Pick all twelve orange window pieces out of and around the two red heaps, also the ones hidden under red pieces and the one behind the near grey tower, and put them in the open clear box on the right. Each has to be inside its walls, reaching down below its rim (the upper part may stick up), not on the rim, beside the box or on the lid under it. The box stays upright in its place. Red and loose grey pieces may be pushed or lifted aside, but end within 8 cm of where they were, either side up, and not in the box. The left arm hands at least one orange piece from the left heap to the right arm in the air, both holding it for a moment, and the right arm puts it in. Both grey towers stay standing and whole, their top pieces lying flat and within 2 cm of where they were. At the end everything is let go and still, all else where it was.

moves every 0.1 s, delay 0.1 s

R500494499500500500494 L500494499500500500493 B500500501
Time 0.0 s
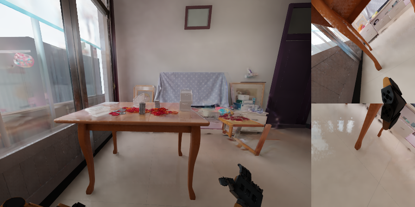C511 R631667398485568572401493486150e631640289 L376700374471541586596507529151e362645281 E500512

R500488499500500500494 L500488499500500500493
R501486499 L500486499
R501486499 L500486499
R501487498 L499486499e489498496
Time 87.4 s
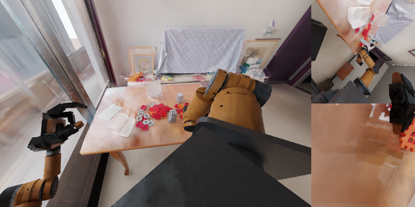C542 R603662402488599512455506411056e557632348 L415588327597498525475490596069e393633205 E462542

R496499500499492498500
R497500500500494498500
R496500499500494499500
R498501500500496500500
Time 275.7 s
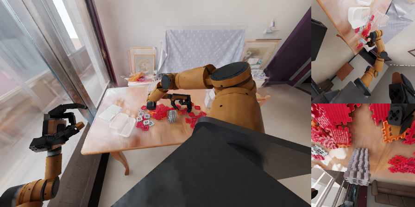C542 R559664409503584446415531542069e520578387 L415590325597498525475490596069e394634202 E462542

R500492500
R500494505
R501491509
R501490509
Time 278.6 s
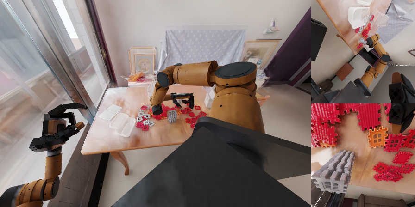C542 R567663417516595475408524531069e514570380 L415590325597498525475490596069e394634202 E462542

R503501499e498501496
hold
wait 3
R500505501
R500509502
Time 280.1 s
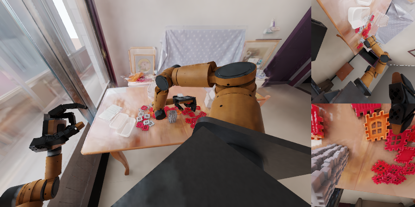C542 R570666411517596476408524531069e512571377 L415590325597498525475490596069e394634202 E462542

R503496494
R500493499
R498492505
R498491509
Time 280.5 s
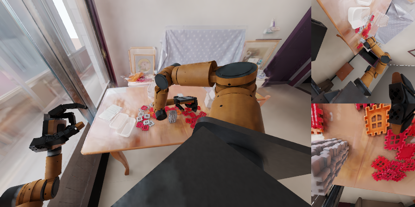C542 R571664410517595476408524530069e511569377 L415590325597498525475490596069e394634202 E462542

R498491510
R497491510
R497491510
R497491511
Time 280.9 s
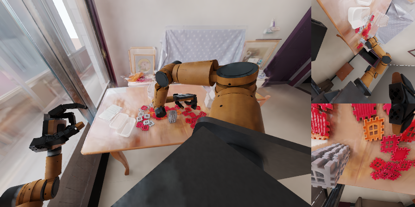C542 R570660414517595476408524530069e512566378 L415590325597498525475490596069e394634202 E462542

R498492509
R498492509
R498491510
R497491510
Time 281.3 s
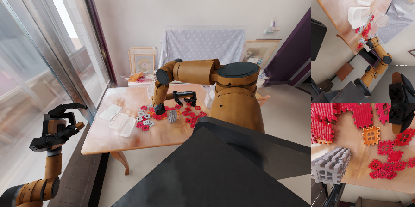C542 R569656418517595476408524530069e513564380 L415590325597498525475490596069e394634202 E462542

R497491510
R497491510
R497491510
R498493509
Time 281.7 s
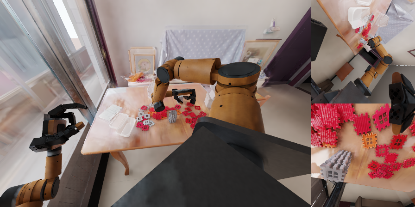C542 R567652422517595476408524530069e514561381 L415590325597498525475490596069e394634202 E462542

R499491505
R500487501
R500488500
R500494500
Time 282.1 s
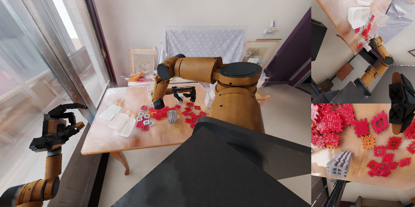C542 R567648424517596476408524530069e514558382 L415590325597498525475490596069e394634202 E462542

hold
hold
hold
R499501500501499500500e499500499
R497505499502495500500e496501495
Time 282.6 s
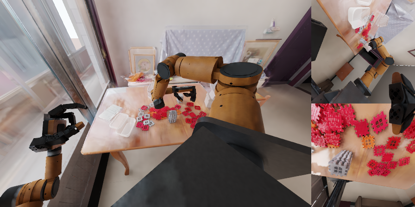C542 R567647424517596477408524530069e514557381 L415590325597498525475490596069e394634202 E462542

R493509495503490499500e492503490
R489513492505487499500e490506485
R485517488505484501500e488507482
R482519484504482502500e487506479
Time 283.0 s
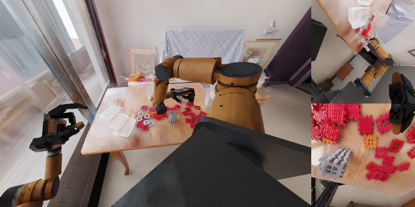C542 R563653421520597488403522514070e510559376 L415590325597498525475490596069e394634202 E462542

R481521479503482503500e488507478
R480521476501482505500e489507478
R481519474500483506500e490505479
R484516474499486506500e492505482
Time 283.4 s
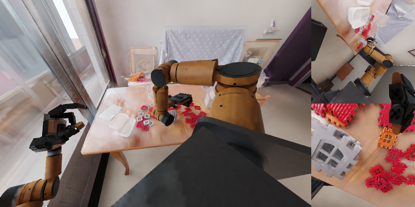C542 R554661412515599497402514488070e506561367 L415590325597498525475490596069e394634202 E462542

R489513478498490504500e494504486
R494508486499495503500e497503491
R498503494e499501496
hold
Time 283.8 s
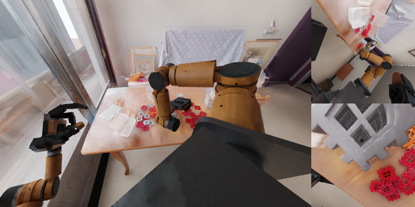C542 R551665406510599496403509479070e504562363 L415590325597498525475490596069e394634202 E462542

hold
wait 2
R500505501
R500509501
R500508500
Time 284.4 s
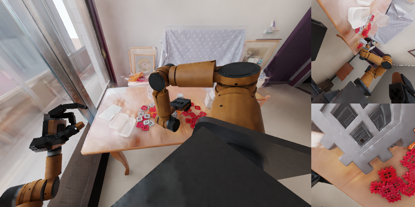C542 R551667406510599496403509479070e504563363 L415590325597498525475490596069e394634202 E462542

R500505500
R500503500
R500503500
R500502500500499499494
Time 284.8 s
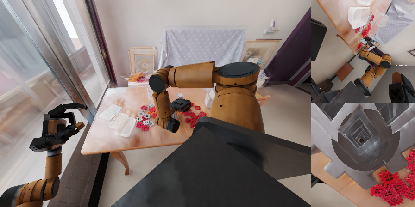C542 R551668406510599496403509479069e504565363 L415590325597498525475490596069e394634202 E462542

R500502500500499500494
hold
hold
R500501500500500500494
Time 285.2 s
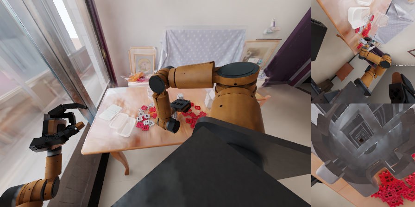C542 R551669406510599497403509478062e504566363 L415590325597498525475490596069e394634202 E462542

R500501500500500500494e502502505
Re502501505
hold
hold
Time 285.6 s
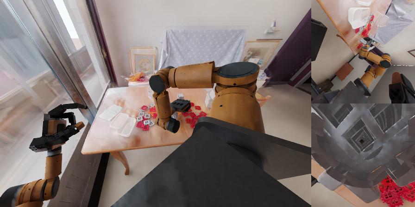C542 R550669406510599497403509478056e504566364 L415590325597498525475490596069e394634202 E462542

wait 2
R501498500
R501496500
R500494500
R499492500
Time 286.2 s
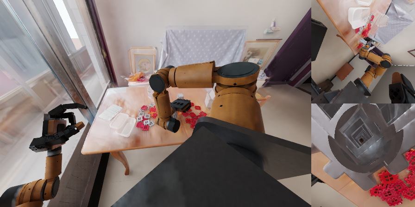C542 R551667406510599496403509479056e504565364 L415590325597498525475490596069e394634202 E462542

R497495502
R496499504
R495500505
R495500505
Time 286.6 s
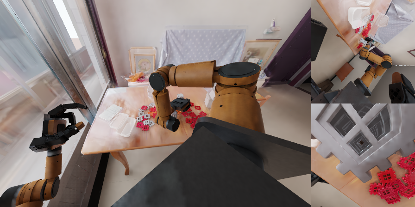C542 R549666408510599496403509478056e504564364 L415590325597498525475490596069e394634202 E462542

R495500505
R496500504
R497500503
R497500503
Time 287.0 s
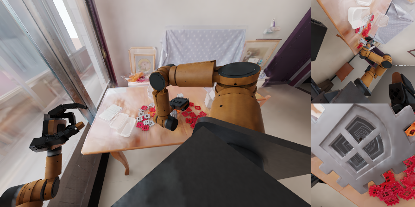C542 R548666409510599496403509478056e504563365 L415590325597498525475490596069e394634202 E462542

R497500503
R497500503
R498500502
R499501500
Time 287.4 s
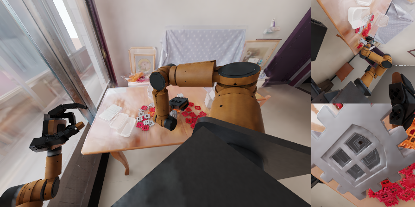C542 R547666410510599497403509479056e505563365 L415590325597498525475490596069e394634202 E462542

R500502500
R500502500500501500513
R500501500500501500513
hold
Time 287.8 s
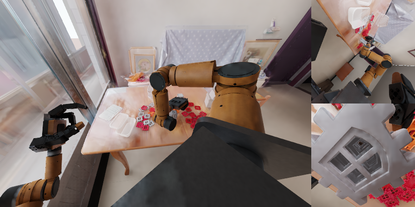C542 R546667410510599496403509479069e505564365 L415590325597498525475490596069e394634202 E462542

hold
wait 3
R499497496498500501500
R497495493496500502500
R498495496
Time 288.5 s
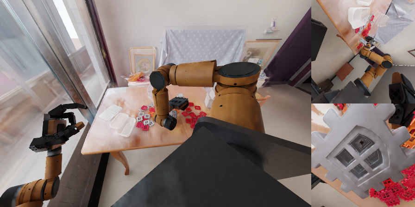C542 R546666409509599493402507479069e505562366 L415590325597498525475490596069e394634202 E462542

R499496499
R500498500
hold
hold
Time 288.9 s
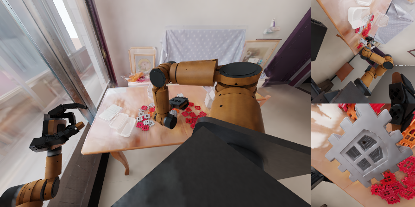C542 R546665408509599493402507479069e505560366 L415590325597498525475490596069e394634202 E462542

hold
R499504501498502499500
R499507502497504498500
R500507502498502499500
R500505501
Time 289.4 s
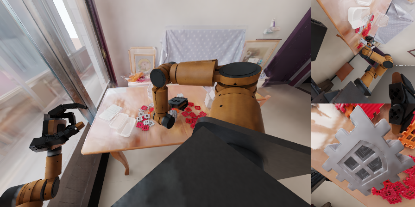C542 R546667409510599490402508482069e505561367 L415590325597498525475490596069e394634202 E462542

R500503501
R500503501
R500502500500500500495
R500502500500500500495
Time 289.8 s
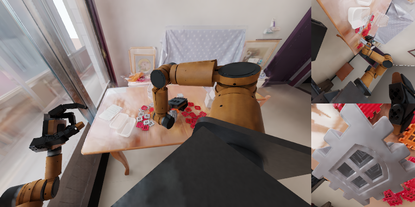C542 R546668409510599489402508482063e506562368 L415590325597498525475490596069e394634202 E462542

hold
hold
R500501500500500500487
R500501500500500500487
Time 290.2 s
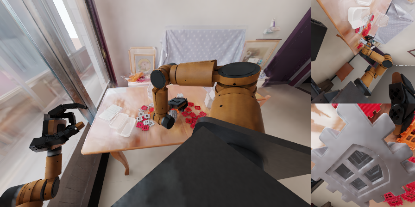C542 R546668409510599490402508482053e506562368 L415590325597498525475490596069e394634202 E462542

hold
hold
hold
hold
